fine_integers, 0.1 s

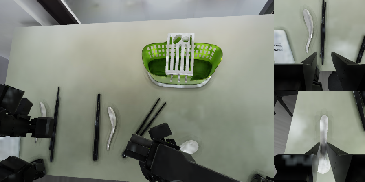R 85 -106 56, 0 -2 -100, 91 41 -1, 11. L 146 335 107, -1 0 -100, 2 -100 0, 32. Camera 128 -113 775, 22 17 -96, 5 -99 -16
8521,-10619,5635,17066,26303,-279,1128,14578,33537,10689,31409,282,-213,3166

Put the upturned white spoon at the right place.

8445,-10933,6144,17076,26291,-305,299,14576,33538,10688,31414,283,-238,3179
